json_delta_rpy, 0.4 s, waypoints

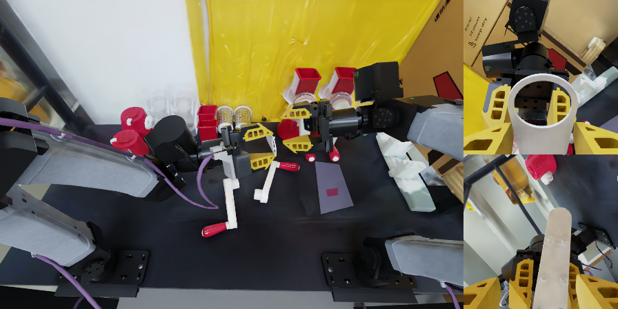R 241 -110 228, 9 96 -28, -53 -19 -83, 49. L 185 -63 241, 9 -98 16, -61 -18 -77, 36. Camera -82 9 553, 61 1 -79, 1 -100 0

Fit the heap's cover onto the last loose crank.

{"right": {"position": {"x": -6.0, "y": -18.2, "z": -8.8}, "rotation": {"roll": -10.6, "pitch": -10.1, "yaw": 8.2}, "grip": 0.51}, "left": {"position": {"x": -7.3, "y": -4.1, "z": -2.6}, "rotation": {"roll": 2.1, "pitch": -2.5, "yaw": 0.9}, "grip": 0.31}}
